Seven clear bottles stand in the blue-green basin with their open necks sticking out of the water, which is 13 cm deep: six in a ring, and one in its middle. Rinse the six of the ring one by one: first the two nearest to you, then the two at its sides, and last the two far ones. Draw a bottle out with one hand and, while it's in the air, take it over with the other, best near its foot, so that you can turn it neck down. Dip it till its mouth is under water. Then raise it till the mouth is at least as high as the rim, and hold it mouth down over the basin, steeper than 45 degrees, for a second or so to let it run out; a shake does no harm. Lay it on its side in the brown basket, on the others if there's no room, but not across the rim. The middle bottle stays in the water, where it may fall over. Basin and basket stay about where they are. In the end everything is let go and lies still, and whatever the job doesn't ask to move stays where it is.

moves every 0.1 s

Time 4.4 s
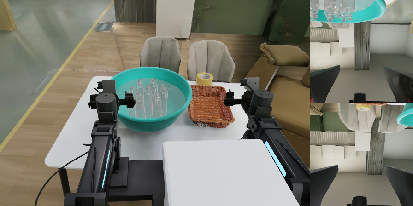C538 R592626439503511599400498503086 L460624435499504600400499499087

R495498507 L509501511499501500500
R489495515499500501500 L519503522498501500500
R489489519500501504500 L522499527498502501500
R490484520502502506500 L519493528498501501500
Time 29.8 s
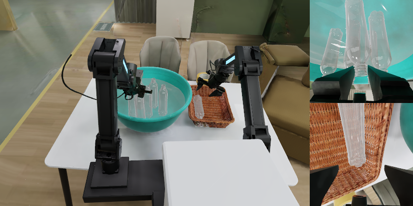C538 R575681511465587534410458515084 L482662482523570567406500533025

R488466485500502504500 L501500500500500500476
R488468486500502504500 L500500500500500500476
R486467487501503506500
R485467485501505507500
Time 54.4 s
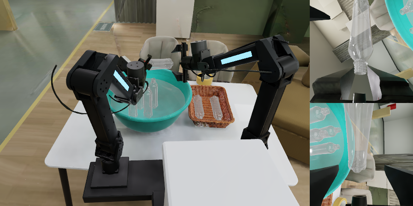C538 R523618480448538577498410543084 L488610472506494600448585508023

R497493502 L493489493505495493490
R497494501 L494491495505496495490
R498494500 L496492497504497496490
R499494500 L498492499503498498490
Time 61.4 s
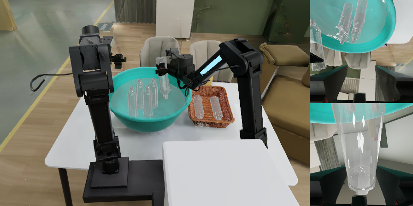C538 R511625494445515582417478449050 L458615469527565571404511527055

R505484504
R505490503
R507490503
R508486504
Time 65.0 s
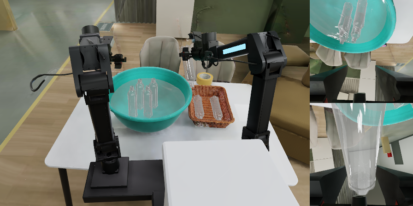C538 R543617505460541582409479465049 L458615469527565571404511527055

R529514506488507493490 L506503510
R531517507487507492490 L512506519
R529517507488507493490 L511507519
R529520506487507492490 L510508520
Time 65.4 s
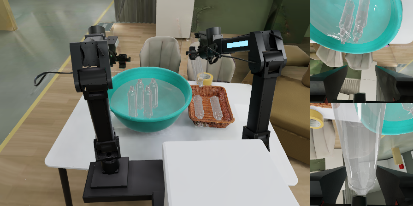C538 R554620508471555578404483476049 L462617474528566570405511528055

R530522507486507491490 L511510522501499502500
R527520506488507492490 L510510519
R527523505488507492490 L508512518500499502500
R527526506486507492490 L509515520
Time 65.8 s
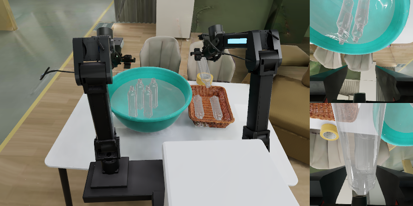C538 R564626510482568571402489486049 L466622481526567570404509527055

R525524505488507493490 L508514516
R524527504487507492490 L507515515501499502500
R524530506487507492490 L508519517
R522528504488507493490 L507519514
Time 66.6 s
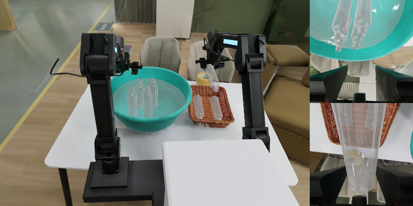C538 R579645515506587549400505503049 L471634490523568570404506526055

R515536502486509492490 L502514505
R512534499487508492490 L502513504
R510536496488507493490 L501511503499499502500
R508537499490506494490 L501509503
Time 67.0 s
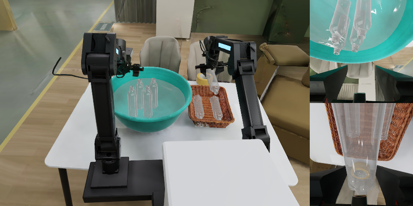C538 R583656517517592536402514510049 L472638491521569570403504525055

R507541500491506494490 L501509502
R506543498493504496490 L501508503500500502500
R503542498496503497490 L501508502
R502540501 L501509501499499502500
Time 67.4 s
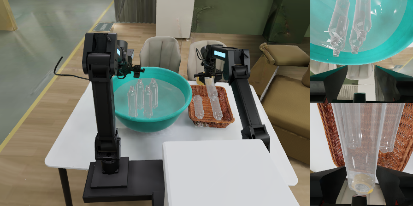C538 R584671517521593529403518513049 L472640492519569570403502525055

R502542501 L500508501
R501543501 L500509501
R501541501 L500508502499500501500
R501528499 L500507501
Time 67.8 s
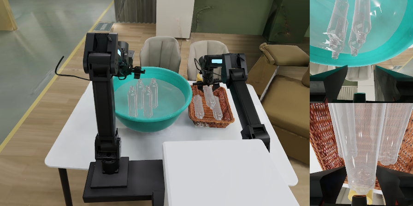C538 R584685518522593528403519513049 L472642492518570569403501524055

R501523498 L501506501
R502522499 L500505501
R502525498 L501506501
R502522497 L500506502
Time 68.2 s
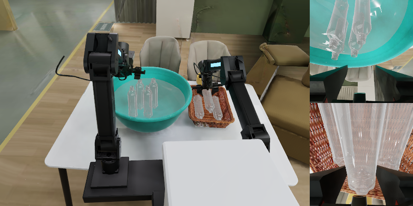C538 R584691518522593529403519513049 L473642493518570569403501525055

R502517497 L500506501
R502515497 L500506500
R503515497 L500506500
R503515496 L501507500
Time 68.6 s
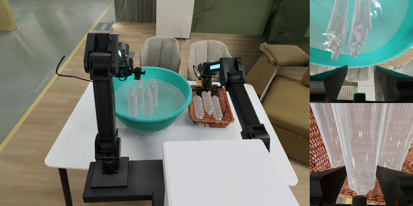C538 R584694518522593529403518513049 L473643493518570569403501525055

R503515496 L501508500
R504514496 L500507501
R504512496 L500506500
R503509496 L500505500
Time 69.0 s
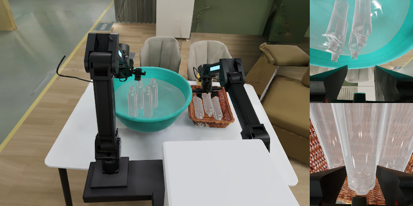C538 R584697518522593529403518513049 L473644493518570569403501525055

R502507496 L500504500
R502507496 L500504500
R502507496 L500504499
R502507496 L500503499
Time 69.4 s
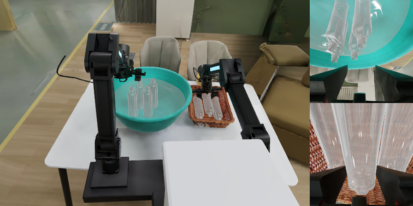C538 R585697518522593529403519513049 L473645493518570569403501525055

R502505497
R501503498
hold
hold
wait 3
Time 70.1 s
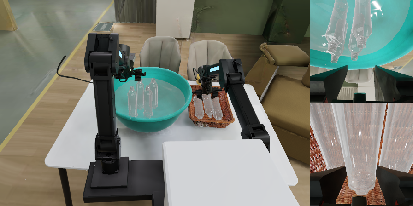C538 R585698517523593528403520514049 L473645493518570569403501525055

R500500500500500500514 L500514503
R500500500500500500512 L500528505
R497490496500500500510 L500535505
R495480493 L500530506
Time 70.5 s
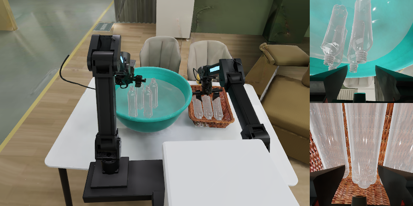C538 R585698515523594526403520514060 L473656494518571568403501525055

R492466494 L500521506502500500493
R490458495 L501515505502500500493
R492470495 L500507504501500501495
R494471495500500501525 L500502502501500500460
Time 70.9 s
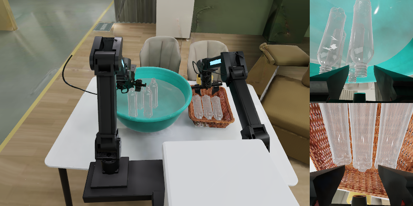C538 R582686513523593527403520514066 L473662495518571569403501525042

R496467494500500501525 L500500501500500500460
R495459494501500501514 L500499501500500500466
R495468497 L500500500500500500475
R494471494501501503500 L500500500500500500476
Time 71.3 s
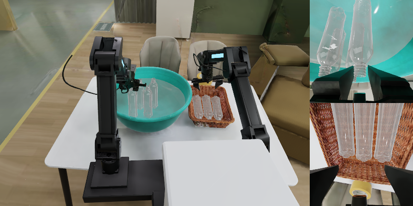C538 R580674511522593528403519514085 L473662495518570569403500524025

R493468492501502505500 L500500501500500500476
R492459492502503506500
R493469495502502505500
R492472492501502507500
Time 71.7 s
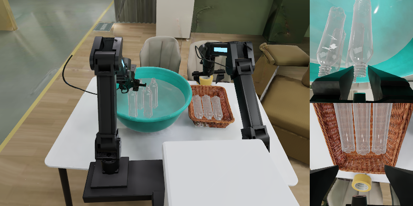C538 R579663509518594529402514518085 L473662496518570569403500524025

R490469490502503509500
R489460490503505511500
R492470494503504508500
R489465487503505512500 L500480500
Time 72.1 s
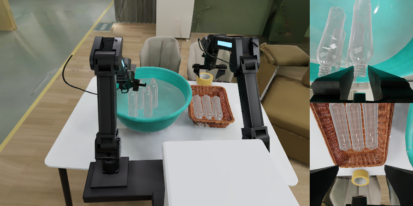C538 R575652505510595530403502523085 L473661496518571568403501524025

R484453481504507516500 L500461500
R477442478506508519500 L500443500
R474444475506509520500 L500439499
R468453471505509520500 L499440495500499498490
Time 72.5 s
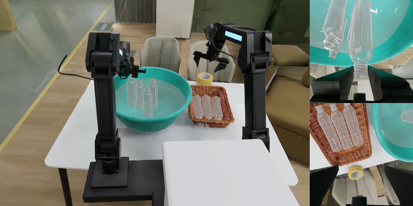C538 R568633496493593536408480533085 L473640497518569570403500524025

R464455471505509520500 L498441494501497495490
R466464477506509519500 L495450492504495489490
R470473483506508519500 L492459491506493485490
R481483492505506513500 L494476494505495488490
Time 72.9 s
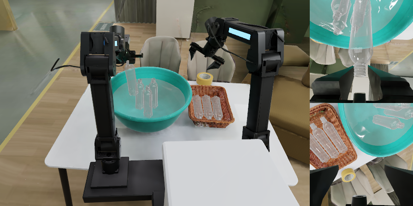C538 R556622487477587543419459541085 L470621495520563575402511518025

R478483493505506514500 L496476494506494487490
R472482489506507517500 L495471492508493484490
R464481489507508520500 L495463491511492482490
R462481491508509520500 L496463491512491481490
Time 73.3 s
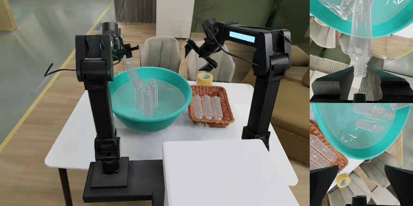C538 R546619482465580550433442546085 L468611491523551583404528510025

R463484495508510520500 L501467490511491481490
R464486497508510521500 L504468489511491481490
R471487501508510521500 L509474487511492481490
R476487503508510521500 L512479485512491481490
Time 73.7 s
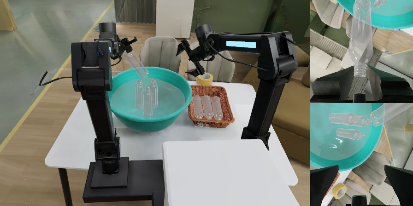C538 R533619479455566559455425549085 L470602486523535591413549504025

R483486504509510521500 L513487485512491481490
R485486504509510521500 L510491487512490481490
R489486504509510521500 L510496487512490482490
R490486504508510521500 L511498486512489482490
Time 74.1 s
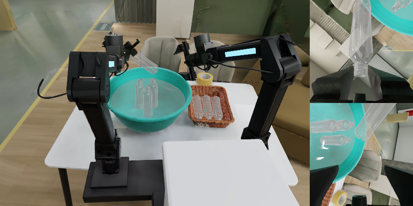C538 R528619479449550570481414548085 L475603480518519596426567501025

R491486504508508517500 L512500486513489481490
R491486504507506514500 L512501486513489481490
R492487503506503509500 L512501487512490482490
R493490502504502506500 L510499488511491485490
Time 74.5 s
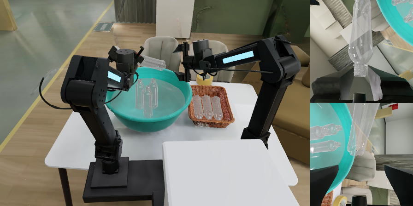C538 R524618480448539576497410544085 L481606474509505599442581502025

R494492501503501503500 L507499490510492487490
R497494500 L502497495507495492490
R498494500 L502497496505496495490
R497494501 L504498495504497496490
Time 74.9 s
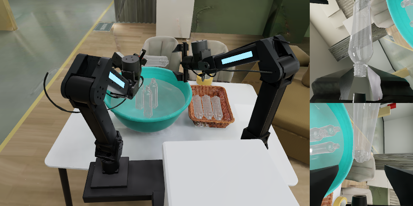C538 R523618480448538577499410543085 L483607472503497600450586504025

R496494501 L505501495503498496490
R497493501 L504500495503498496490
R497491501 L505500495503497497490
R497491501 L504500495503497497490
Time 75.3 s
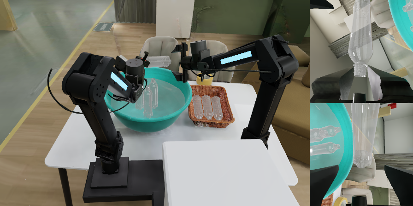C538 R522618480448538577498410543085 L485608471501495600453588505025

R497492501 L503500495503498497490
R498493500 L501499497502498498490
R498493500 L500498498
R499493501 L499498499
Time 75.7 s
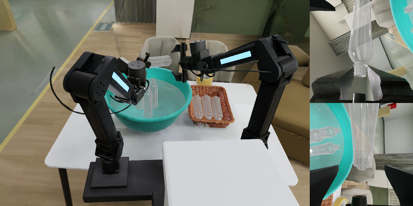C538 R522618480448538577499410543085 L486609470499494600455589505025

R499493501 L499498499
R499494500 L499498499
R499495500 L499498499
R500496500 L499498499
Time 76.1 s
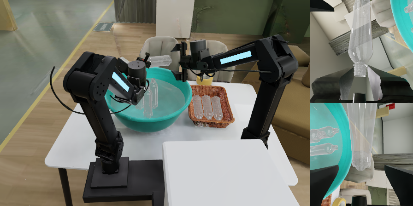C538 R522617481448536577499409542085 L486608470499493600455589506025

R500498500
hold
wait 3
R493504508499499501500
R486508517
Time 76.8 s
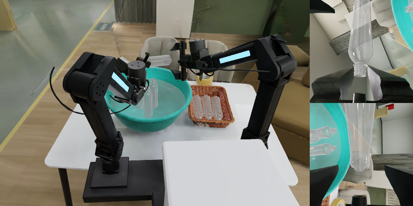C538 R520617483448536577499409541085 L486608470499493600455589506025

R482512521498498502500
R482512521498498502500
R484510519
R486510518
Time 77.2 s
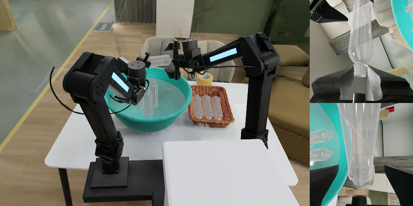C538 R514621491445536576499409542085 L486608470499493600455589506025

R489508514
R491507511
R495505506499500501460
R498504502499500501460
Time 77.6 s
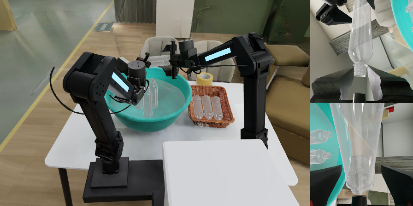C538 R511622494445536576500409542062 L486608470499493600455589506025

R499503500499500501460
R499503500499500500460
R499503500499500500460
R499503500499500500460
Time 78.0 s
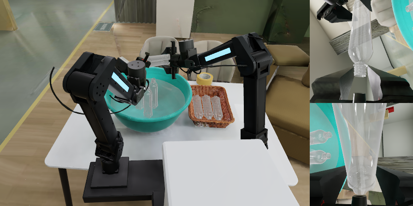C538 R511622494445536575500410543049 L486608470498492600455589506025

R500503500499500500460
R500502500 L501501500500501500532
L500500500500501500532
L501500500500501500526
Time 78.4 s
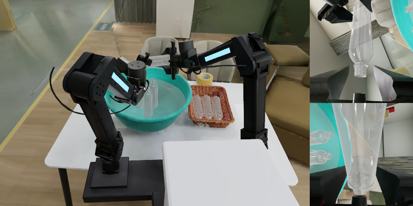C538 R511623494445536575500410543049 L486608470499493600455589506052

L500500500500500500507
hold
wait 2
L491498490
L481496480
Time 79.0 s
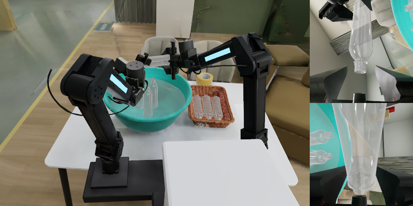C538 R511623494445536575500410543049 L484607467499492600455589507055

L473497481499502502500
L471501486496504505500
R500500500513492482490 L473504491493507511500
R500500500527484465490 L476507495491510515500
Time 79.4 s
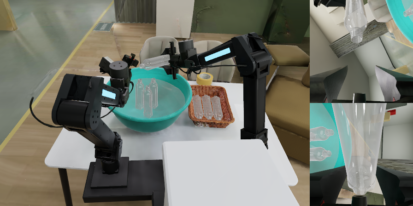C538 R511623494445536575486407535049 L471606462503496600449586505055

R500500500535479454490 L479508499490512517500
R500500501537478451490 L482506502491512518500
R500500501538477451490 L486505503491512518500
R500500500538477450490 L489504503491512518500
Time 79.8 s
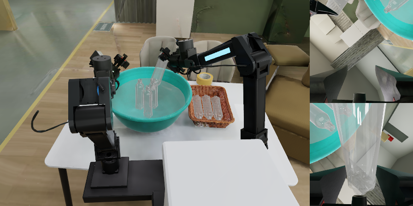C538 R512622495445536575432429484049 L463608463515510598432573503055

R500503507529485466490 L492504503492512517500
R499506513521492481490 L493504503492512517500
R496512507518496490490 L495504503492511518500
R494514497519498492490 L496503502492511518500
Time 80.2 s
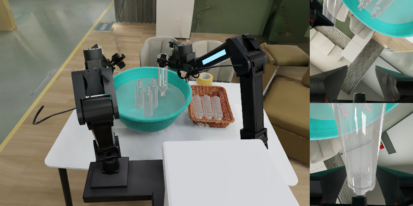C538 R511626498445530578419456460049 L461610465525526593419558506055

R491517488519498492490 L497503502492511518500
R490517483519497493490 L497503501492511518500
R492518483517497494490 L497504501492511517500
R494519485515498495490 L497504502492510517500
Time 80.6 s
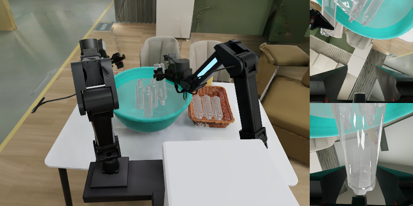C538 R508635491444519581418474450049 L459612466530541586409540512055

R497522490509499498490 L497504502491510517500
R500525495505500500490 L496503502491510518500
R502528496 L497504502492510518500
R502529495 L497505503492510518500
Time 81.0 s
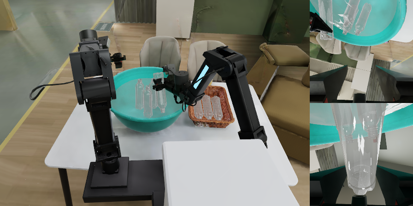C538 R507646489445516582417478448049 L458613468530557577405521521055

R501516496 L497505504493508514500
R501503498 L497505504495506511500
R500497500 L499503502497503506500
L499500501499501503500
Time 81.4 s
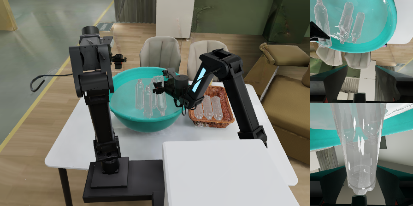C538 R508649489444515582417478448049 L458615469528565571404512527055

R500484502 L499498501
R501470504 L500497501
R501467505 L500497502
R504470506 L500498502
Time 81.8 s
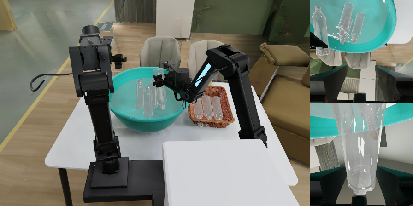C538 R508639490445514582417478448049 L458615469527565571404511527055

R505471506 L499499501
R504472506
R507472507
R509475507
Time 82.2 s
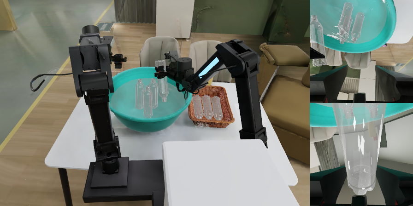C538 R510628493445514582417478449049 L458615469527565571404511527055

R510473507
R505484503
R505490502
R507490503
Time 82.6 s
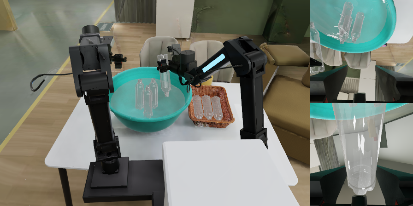C538 R513622495445515582417478449049 L458615469527565571404511527055

R508486505
R506487504
R504491502
R504491501
